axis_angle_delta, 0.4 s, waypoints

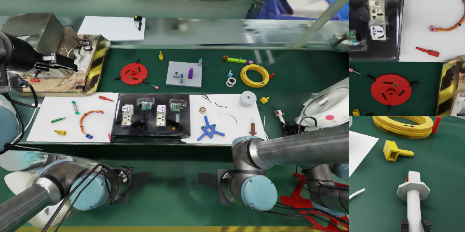R 325 -642 28, 80 3 -61, 20 -96 22, 16. L 379 368 416, 48 1 -88, -1 100 0, 87. Camera 76 1 753, 38 0 -93, 1 -100 0

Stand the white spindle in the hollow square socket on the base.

right position: 0.1 -0.1 9.5; rotation: -0.89 -0.07 0.45 0.7; gripper: 0.0
